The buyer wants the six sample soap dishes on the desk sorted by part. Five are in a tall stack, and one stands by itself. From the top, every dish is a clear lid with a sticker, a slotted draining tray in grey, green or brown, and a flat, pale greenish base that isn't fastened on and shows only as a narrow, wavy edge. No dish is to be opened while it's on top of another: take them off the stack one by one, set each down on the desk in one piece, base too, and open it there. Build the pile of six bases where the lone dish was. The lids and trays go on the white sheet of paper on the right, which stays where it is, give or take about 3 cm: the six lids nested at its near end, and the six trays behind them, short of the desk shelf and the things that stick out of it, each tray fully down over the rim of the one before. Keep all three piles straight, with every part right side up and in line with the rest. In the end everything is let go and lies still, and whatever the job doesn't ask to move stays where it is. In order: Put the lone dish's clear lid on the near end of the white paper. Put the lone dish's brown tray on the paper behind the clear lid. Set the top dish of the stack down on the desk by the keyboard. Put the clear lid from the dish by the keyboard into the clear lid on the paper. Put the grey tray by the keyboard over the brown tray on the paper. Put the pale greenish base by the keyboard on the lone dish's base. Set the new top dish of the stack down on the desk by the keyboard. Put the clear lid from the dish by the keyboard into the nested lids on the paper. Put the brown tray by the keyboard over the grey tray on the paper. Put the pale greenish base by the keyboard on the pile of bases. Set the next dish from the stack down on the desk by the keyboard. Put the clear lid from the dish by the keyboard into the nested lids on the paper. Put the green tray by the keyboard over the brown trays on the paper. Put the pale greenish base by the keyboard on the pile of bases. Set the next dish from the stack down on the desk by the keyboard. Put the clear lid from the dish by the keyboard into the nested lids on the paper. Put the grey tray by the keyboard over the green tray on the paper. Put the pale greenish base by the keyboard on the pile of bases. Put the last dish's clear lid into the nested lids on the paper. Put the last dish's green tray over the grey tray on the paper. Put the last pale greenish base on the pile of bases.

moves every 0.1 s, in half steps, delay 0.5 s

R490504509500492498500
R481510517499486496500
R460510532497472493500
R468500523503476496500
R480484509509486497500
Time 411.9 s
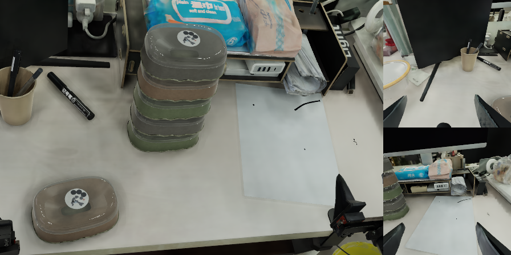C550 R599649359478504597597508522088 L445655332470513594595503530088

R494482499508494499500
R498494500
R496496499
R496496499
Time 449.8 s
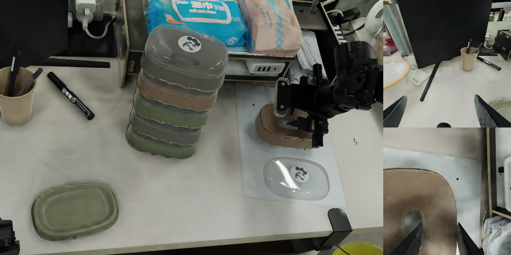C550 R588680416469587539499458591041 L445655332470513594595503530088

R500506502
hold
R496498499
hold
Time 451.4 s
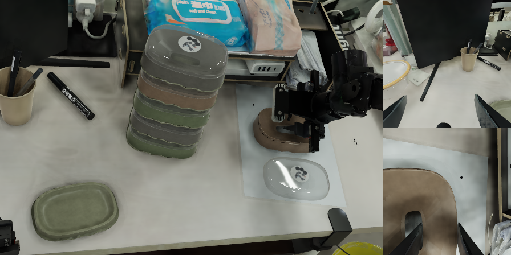C550 R588685417468586540499458591041 L445655332470513594595503530088

R498502500500502502514
R498502500500502502510
R500502500500500502506
hold
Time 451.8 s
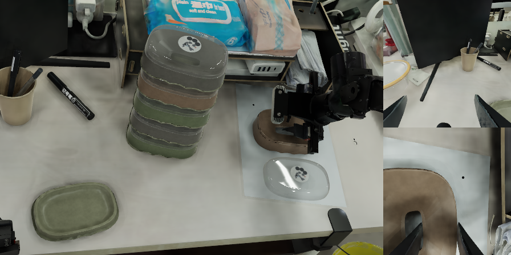C550 R588686417468586540499457590041 L445655332470513594595503530088

hold
hold
R499482496
R499462492
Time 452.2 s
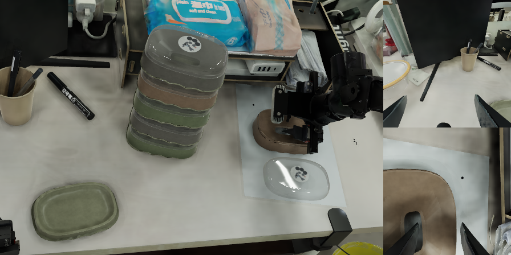C550 R588686417468586540500457590050 L445655332470513594595503530088

R498434489
R497416491
R475422479493502507506
R450432469486502512506
R428430457479502517510
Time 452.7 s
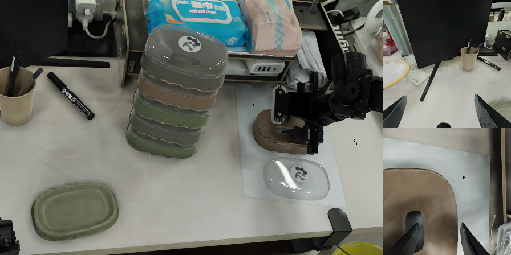C550 R588685417468586539500458591050 L445655332470513594595503530088

R421418454476502520507
R423410454476504522511
R425412453476506520508
R427412451476506520511
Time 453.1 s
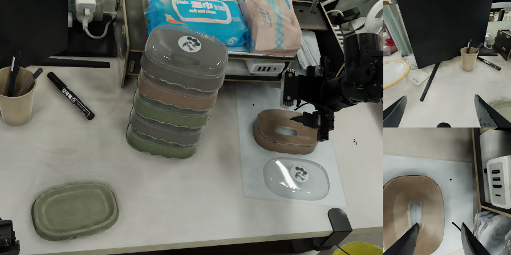C550 R586672415466586539502459591053 L445655332470513594595503530088

R425410451476504520507
R427410451476504520510
R427416451474504520507
R427422451472504520511
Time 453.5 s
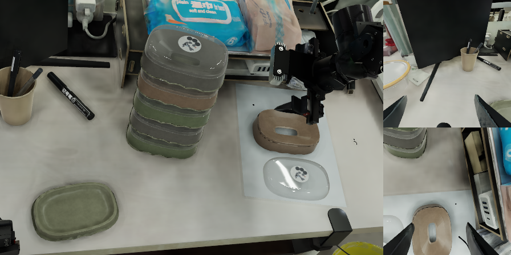C550 R570656408455585527507473596067 L445655332470513594595503530088

R427420451472504520508
R455452466480504513500
R485486479487502504500
R499502492494502499500
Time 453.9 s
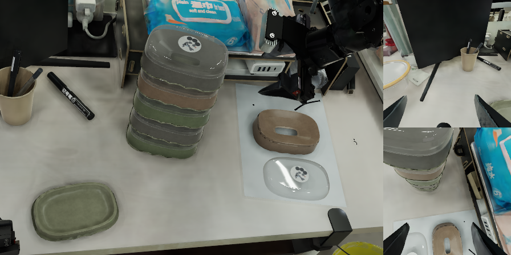C550 R555638400445581518511486598080 L445655332470513594595503530088

R502500498
hold
hold
hold
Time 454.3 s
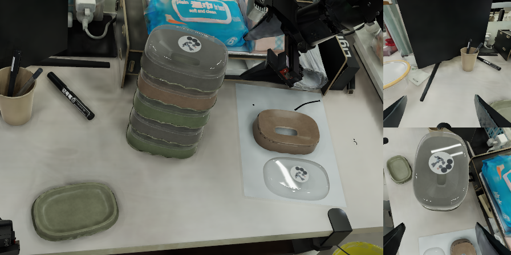C550 R545627395438578510513497599087 L445655332470513594595503530088

R494516501
R487534502501504496500
R483540505501506496500
R481530507503504496500
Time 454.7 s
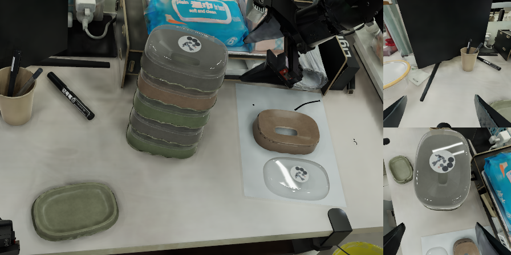C550 R546628394438578509514499599087 L445655332470513594595503530088

R485522507
R489520506505504497500
R491518505
R491510505
R493508505
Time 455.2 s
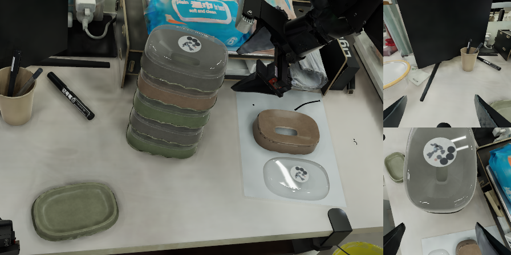C550 R544635394440580509516501599087 L445655332470513594595503530088

R493508503502502498500
R493510503
R493508503
R497506504
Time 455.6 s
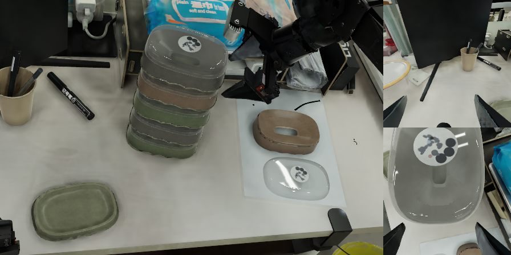C550 R542640395442581510517500598087 L445655332470513594595503530088

hold
hold
hold
hold
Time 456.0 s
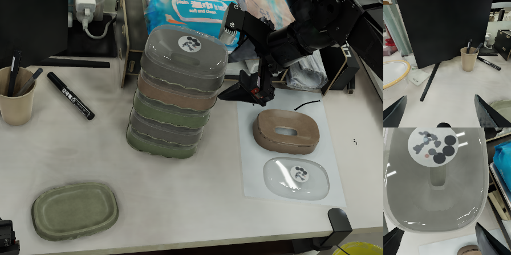C550 R541641395442581511518500598087 L445655332470513594595503530088

R492502501
R486502500
R484502499
R483504503
R485502506
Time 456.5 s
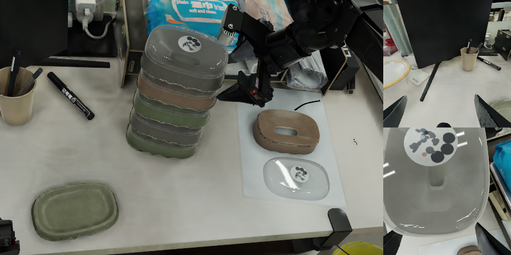C550 R541642396442581511518499598087 L445655332470513594595503530088

R485500506
R491500505
R495500503
R500502502500500500487
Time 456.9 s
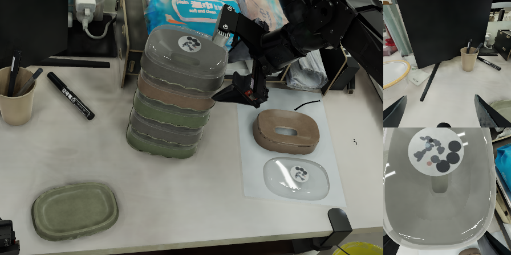C550 R538642395443581511518499598087 L445655332470513594595503530088

R500502500500500500487
R500502500500500498491
R500502500498500498492
R500502500498500498492
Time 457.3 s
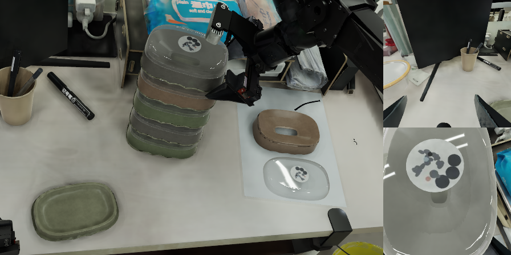C550 R536642396442581512518499598087 L445655332470513594595503530088

R500496500
R502490500
R500482498
R500476498
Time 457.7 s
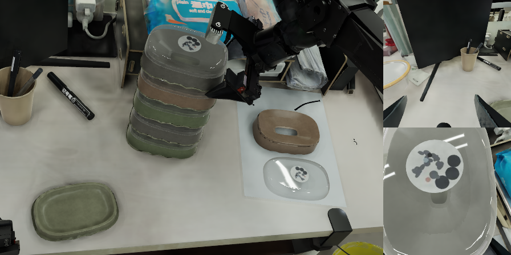C550 R536642396442581512518499598084 L445655332470513594595503530088

R498480500
R498490500
R498496500
R498496500
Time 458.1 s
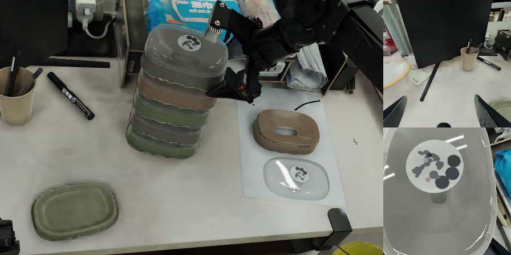C550 R536641396444582511518499598084 L445655332470513594595503530088

R498494500
R498494500
R498494500
R498496500
